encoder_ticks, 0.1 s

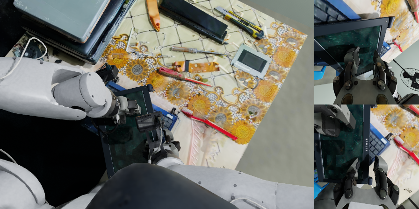R joints 27 -82 -28 -127 52 54 -3, 283 91 48, 42 43 -80, 72 -70 0, 43. L joints 124 23 -116 -137 -103 39 14, 309 198 53, 26 -28 -92, 63 -68 38, 38. Camera 179 30 843, 23 14 -96, 52 -85 0
2353,1115,1725,609,2641,2663,2011,43,3457,2306,729,486,881,2491,2212,38

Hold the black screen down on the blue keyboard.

2368,1102,1708,613,2671,2642,1985,42,3460,2310,736,489,879,2489,2213,37
